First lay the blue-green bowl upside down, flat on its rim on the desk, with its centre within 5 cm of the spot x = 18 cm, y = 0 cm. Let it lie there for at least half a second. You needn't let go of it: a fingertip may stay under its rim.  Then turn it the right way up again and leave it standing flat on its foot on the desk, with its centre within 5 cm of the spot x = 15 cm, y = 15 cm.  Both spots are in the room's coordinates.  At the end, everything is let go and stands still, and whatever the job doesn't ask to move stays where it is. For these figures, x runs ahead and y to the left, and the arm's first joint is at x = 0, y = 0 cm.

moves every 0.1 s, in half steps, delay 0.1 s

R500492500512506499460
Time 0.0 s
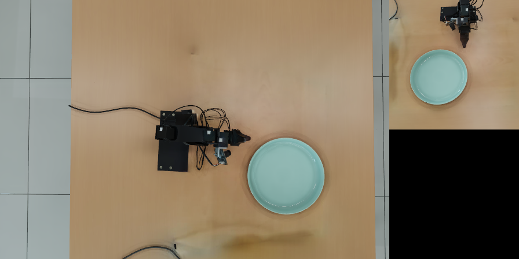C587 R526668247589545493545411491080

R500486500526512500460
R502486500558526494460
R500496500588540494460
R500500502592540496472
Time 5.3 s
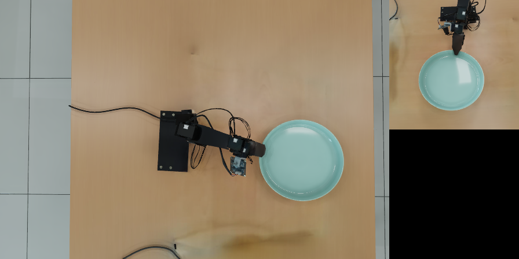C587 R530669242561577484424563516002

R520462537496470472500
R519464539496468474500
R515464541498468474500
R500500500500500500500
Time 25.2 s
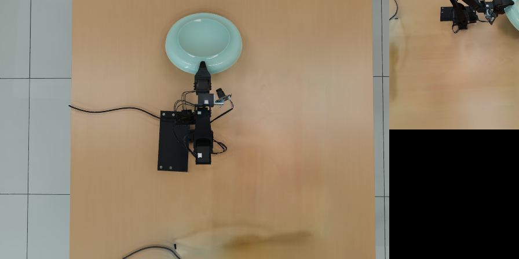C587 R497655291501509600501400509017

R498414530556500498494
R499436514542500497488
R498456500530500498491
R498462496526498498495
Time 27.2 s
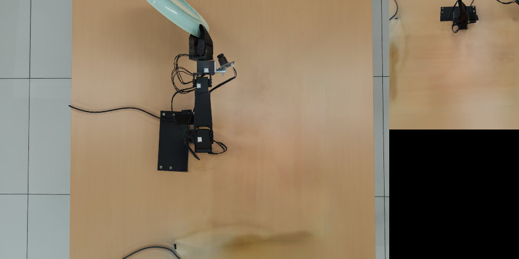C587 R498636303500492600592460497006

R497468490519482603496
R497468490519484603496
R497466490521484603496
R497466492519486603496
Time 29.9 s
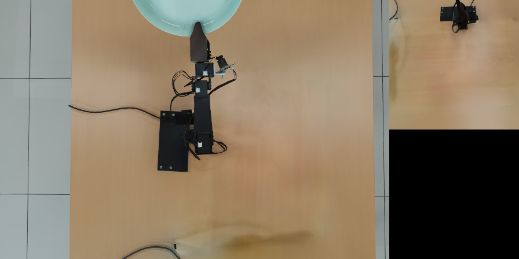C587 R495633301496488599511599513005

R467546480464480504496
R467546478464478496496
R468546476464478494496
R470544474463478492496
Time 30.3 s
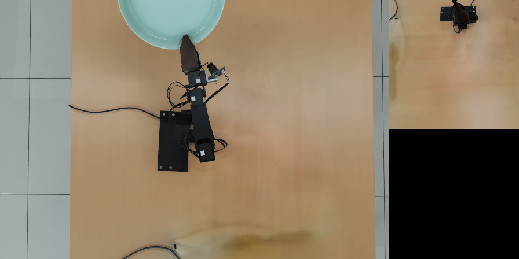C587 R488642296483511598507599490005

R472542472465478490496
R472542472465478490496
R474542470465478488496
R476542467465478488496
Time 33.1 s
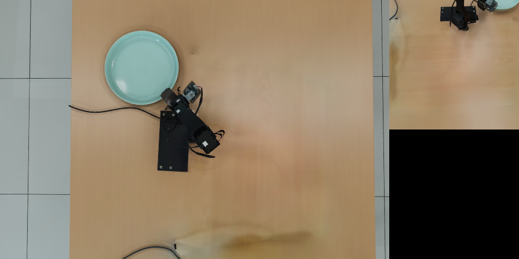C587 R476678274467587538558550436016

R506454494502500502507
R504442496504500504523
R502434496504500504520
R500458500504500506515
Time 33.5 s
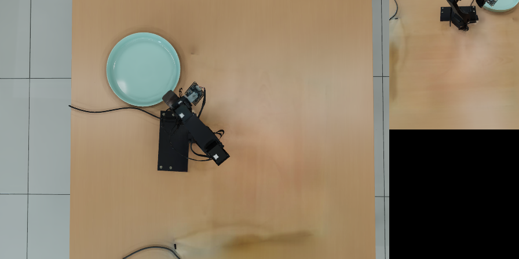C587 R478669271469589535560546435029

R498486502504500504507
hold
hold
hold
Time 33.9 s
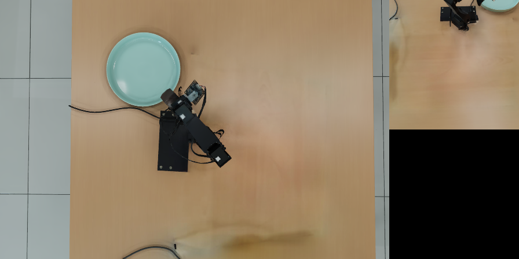C587 R478665271467587537559549436040

hold
hold
hold
hold
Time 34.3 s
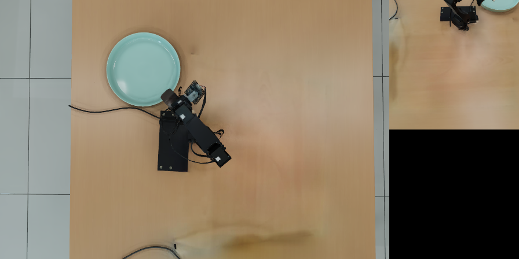C587 R478665271467587537559549436040

hold
hold
hold
hold
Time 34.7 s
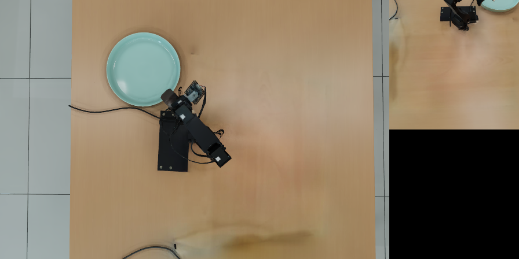C587 R478665271467587537559549436040

hold
hold
hold
hold
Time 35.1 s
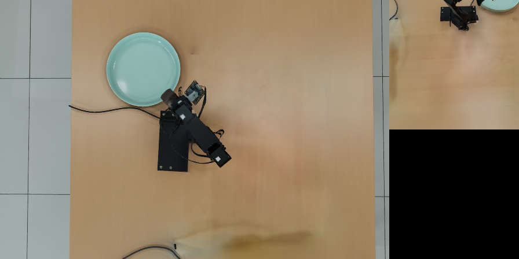C587 R478665271467587537559549436040

done
